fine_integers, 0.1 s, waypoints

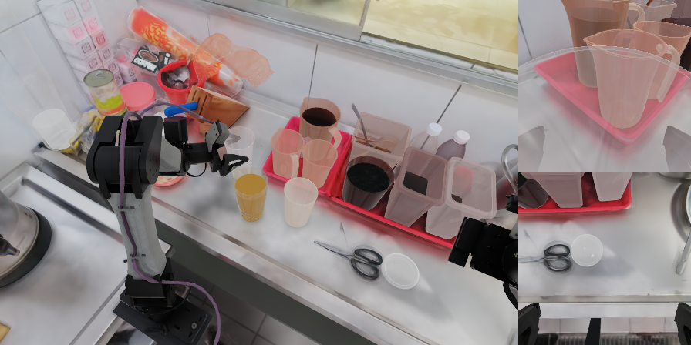R 273 -276 311, 49 -2 -87, 0 -100 2, 90. L 428 278 115, 71 -68 -19, -69 -72 2, 79. Camera -60 -49 767, 54 29 -79, 48 -88 0
27289,-27555,31126,30215,64,7892,8960,42829,27840,11536,19603,-7683,16086,7937

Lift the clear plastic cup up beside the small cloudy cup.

27286,-27552,31130,30216,63,7893,8960,42857,27856,11886,19539,-7715,16122,7778
